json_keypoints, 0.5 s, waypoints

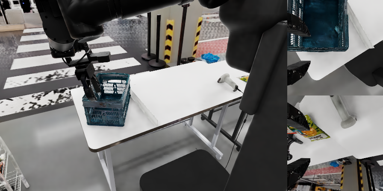R 297 -553 211, 60 -51 -62, 53 -33 78, 69. L 371 448 192, -6 -20 -98, -86 50 -5, 63. Camera -361 584 660, 74 -39 -55, -47 -88 1
{"right": {"points": [224.6, -492.5, 284.8, 273.0, -538.9, 175.8, 320.3, -568.0, 245.8]}, "left": {"points": [377.2, 471.7, 309.4, 334.8, 468.8, 189.8, 406.3, 427.1, 194.1]}}

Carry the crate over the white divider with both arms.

{"right": {"points": [282.1, -428.8, 303.0, 348.9, -468.9, 201.4, 399.6, -471.0, 274.8]}, "left": {"points": [375.3, 459.9, 237.1, 337.5, 453.8, 119.6, 388.9, 423.7, 119.7]}}
